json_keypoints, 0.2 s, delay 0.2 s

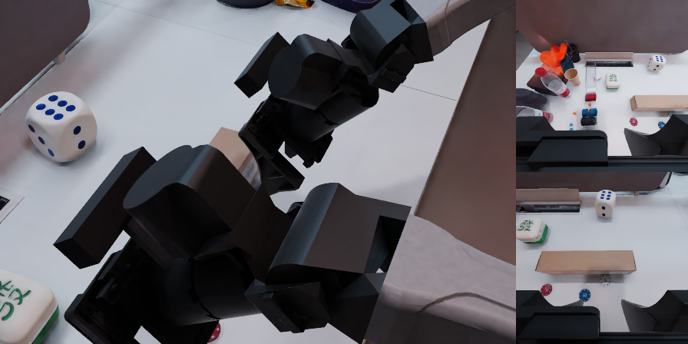R 356 -39 121, 64 2 -77, 1 -100 -2, 74. L 338 308 253, 74 2 -67, 2 -100 0, 74. Camera 125 545 779, 29 -63 -73, -91 -41 0
{"right": {"points": [278.5, -41.0, 212.6, 355.3, 8.1, 121.4, 355.9, -85.9, 119.8]}, "left": {"points": [248.7, 305.8, 333.8, 338.8, 261.1, 253.4, 336.6, 354.7, 253.3]}}

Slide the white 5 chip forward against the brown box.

{"done": true}
